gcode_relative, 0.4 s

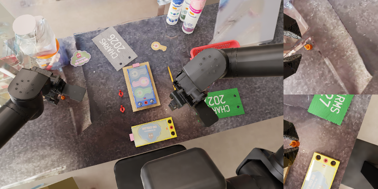R 304 -126 105, -2 0 -100, -34 94 1, 16. L 477 337 57, 10 16 -98, -85 52 0, 35. Camera 166 54 931, 25 -6 -97, -25 -97 0

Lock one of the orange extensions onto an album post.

T1 G91 G1 X27.6 Y44.6 Z5.2 A-0.1 B-0.2 C-30.6 S0.0
T2 G91 G1 X0.0 Y0.0 Z0.0 A0.0 B0.0 C0.0 S34.0
